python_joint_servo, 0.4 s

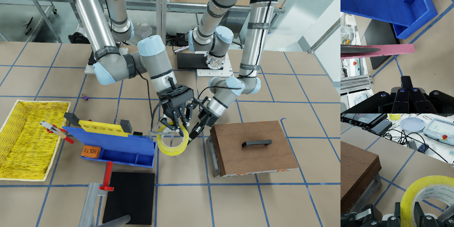R joints 115 -67 94 -162 -85 -6, 639 92 283, 59 38 -71, 54 -84 -1, 22. L joints -86 -115 -121 5 53 116, 628 126 147, 54 -56 -62, -55 32 -77, 0. Camera 860 13 813, -48 5 -87, 1 100 5
right.servo_j([2.004, -1.178, 1.636, -2.824, -1.483, -0.108])
right.gripper.move(0.022)
left.servo_j([-1.499, -1.999, -2.116, 0.084, 0.926, 2.032])
left.gripper.move(0.000)

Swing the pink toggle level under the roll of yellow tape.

right.gripper.move(0.000)
left.servo_j([-1.551, -2.072, -2.067, 0.129, 0.972, 1.981])
